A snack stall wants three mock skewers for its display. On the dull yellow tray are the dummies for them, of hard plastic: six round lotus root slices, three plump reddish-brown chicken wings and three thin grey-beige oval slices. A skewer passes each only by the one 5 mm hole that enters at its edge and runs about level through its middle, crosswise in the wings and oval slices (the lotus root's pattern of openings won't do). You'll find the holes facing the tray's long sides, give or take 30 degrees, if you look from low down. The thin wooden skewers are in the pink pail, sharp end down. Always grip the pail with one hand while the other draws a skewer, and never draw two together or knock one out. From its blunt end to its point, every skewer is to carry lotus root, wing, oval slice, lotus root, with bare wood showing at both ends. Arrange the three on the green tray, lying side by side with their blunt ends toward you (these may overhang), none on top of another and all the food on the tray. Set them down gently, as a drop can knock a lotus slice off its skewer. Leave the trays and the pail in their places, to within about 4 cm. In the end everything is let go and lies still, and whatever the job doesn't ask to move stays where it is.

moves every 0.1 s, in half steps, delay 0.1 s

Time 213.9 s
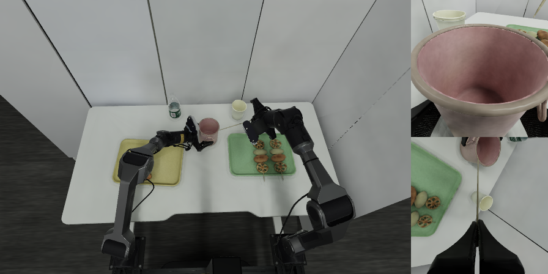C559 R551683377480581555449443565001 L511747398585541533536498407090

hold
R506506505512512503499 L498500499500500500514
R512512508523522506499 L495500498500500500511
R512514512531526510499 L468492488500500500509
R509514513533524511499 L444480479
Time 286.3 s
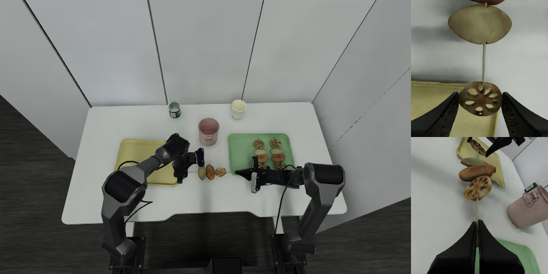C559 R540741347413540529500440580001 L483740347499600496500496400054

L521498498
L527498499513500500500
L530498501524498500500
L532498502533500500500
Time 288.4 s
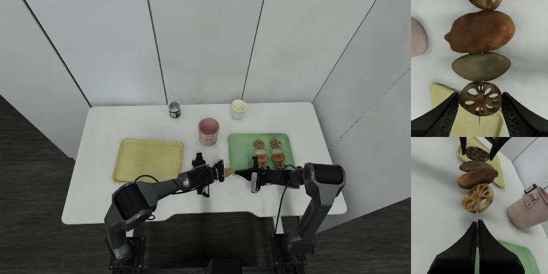C559 R540740347412539529500440580001 L499737345489591539502540408054

L500498500502502501516
L500498500500502500516
L498498499500500500509
R496496498
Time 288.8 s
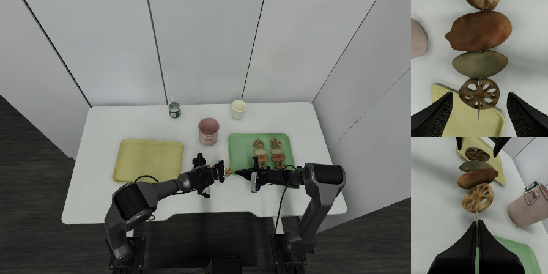C559 R540741348414541530500441580001 L499737345489591540502540408069

R496494498 L497500501
R496494498
R496496498 L474484495491500500500
R496496498 L449468486485498500500
R496496498 L446464484483500499500
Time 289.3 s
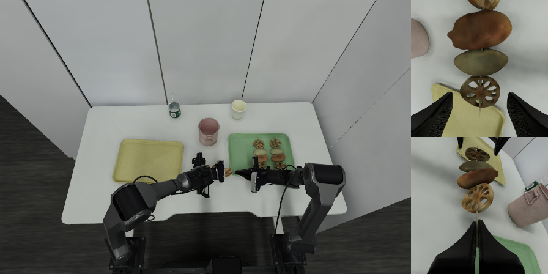C559 R540741348413540530500441580001 L497734345491592538502538408069

L432470484476498500500
L425476486470498499500
L434484485471500500500
R505496498496508498499 L430490485480500500500
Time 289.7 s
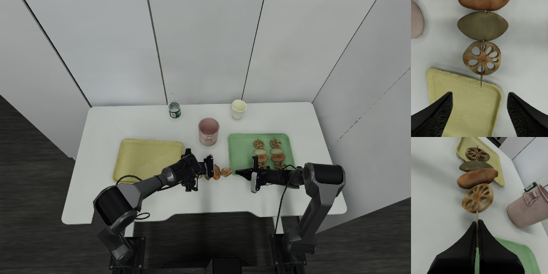C559 R540741348413540529500440580001 L485728343491596526504526404069

R510492498495518498499 L424496487491500500500
R514490498491526496499 L415498488
R514496498491524496499 L437500493
R518498495489530495499 L470500499
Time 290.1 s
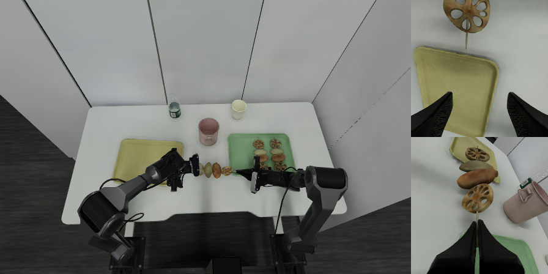C559 R541738348416541537508442581001 L472727341489597522505522403069

R523496493487538494499 L495502502
R529496489483546494499 L504502502
R534498489482550496499 L504502500
R537502486481550498499
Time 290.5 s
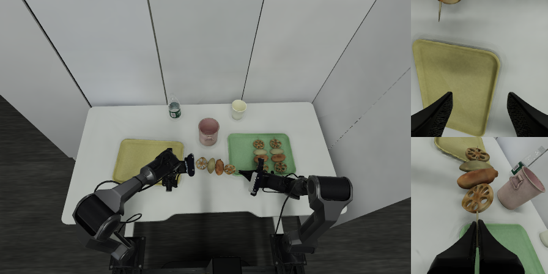C559 R544736346427545551524447581001 L471727341489597522504522403069

R537504486483550499499
R540506485482550501499
R542508486481550502499
R543510489482550505499
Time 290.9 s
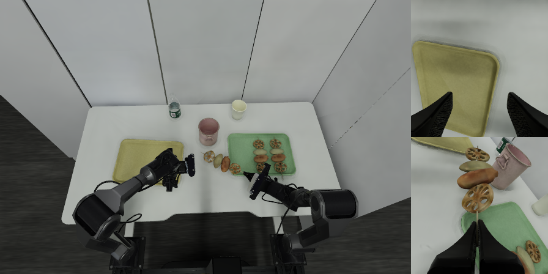C559 R549736344442549565546454576001 L471727341490597522504522403069

R540512490481550507499
R538512493482548510499
R537512495482548511499
R531512499483548514499
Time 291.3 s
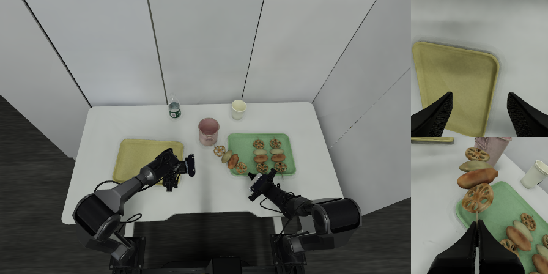C559 R554736343457552574567463565001 L471727341490597522504522403069

R527512504484548515499
R521512507484548517499
R516514509485548518499
R505516513485546519499
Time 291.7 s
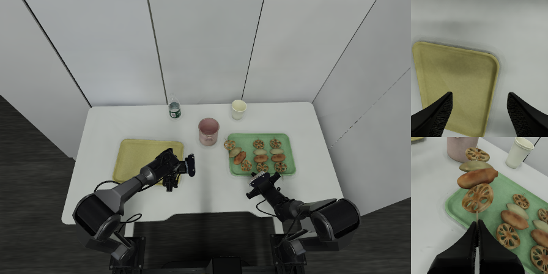C559 R557737344472554579584475547001 L471727341490597522504522403069

R499516517485546519499
R490518517485546519499
R483522512485544519499
R480528506485544519499
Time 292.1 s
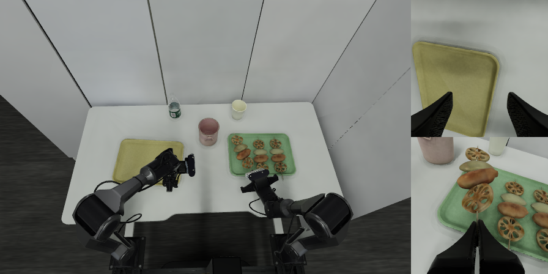C559 R556739347486557581596487525001 L471727341490597522504522403069

R478532501485544519499
R481540498486534516499
R487544499491526511499
R490542498494516508499
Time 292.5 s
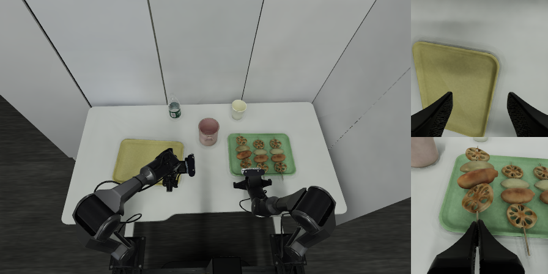C559 R553745347497562578600497505001 L471727341490597522504522403069

R494526499498510504499
R494520499
R496520500
R497522501
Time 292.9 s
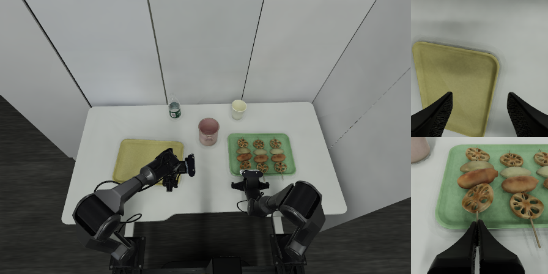C559 R553749347501562578600499500001 L471727341490597522504522403069

R495518502
R493516501
R493518501
R496520500
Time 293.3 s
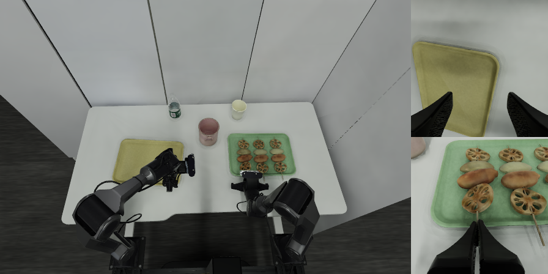C559 R553751347501562578600499499001 L471727341490597522504522403069

R496514500
R494510499
R495508498
R496508498
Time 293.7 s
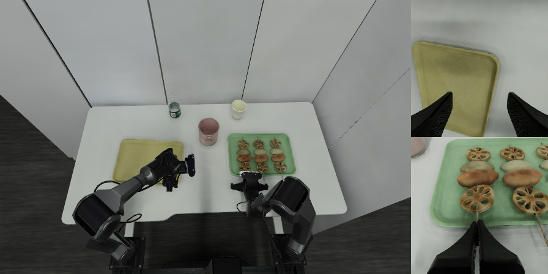C559 R553752348501561579600500499001 L471727341490597522504522403069

R496506498
R496506498
R495506498
R497506497
R499506497
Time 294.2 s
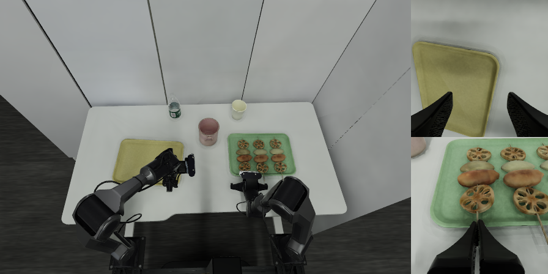C559 R552752348500561579600500500001 L471727341490597522504522403069

R499506497
R500504496
R500504496
R502504496
R501504498
R501504498
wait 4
R501502498497500501525
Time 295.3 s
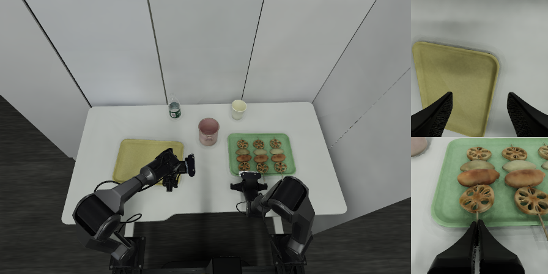C559 R552753348500561579600499501001 L471727341490597522504522403069

R501502498497500501525
R500498500500500500517
R502492505
R504490506
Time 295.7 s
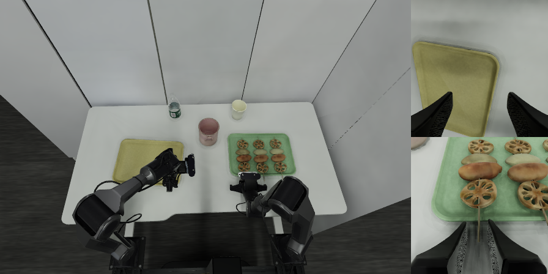C559 R551754347499564577600499502025 L471727341490597522504522403069

R504492506
R502492505
R502464495
R504438482
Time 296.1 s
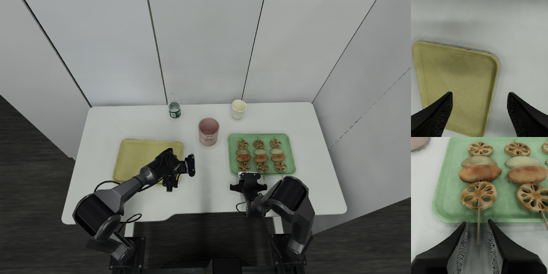C559 R551752347499562578600499502025 L471727341490597522504522403069

R503416469
R505412456
R506410448494500499500
R503410444494498499500
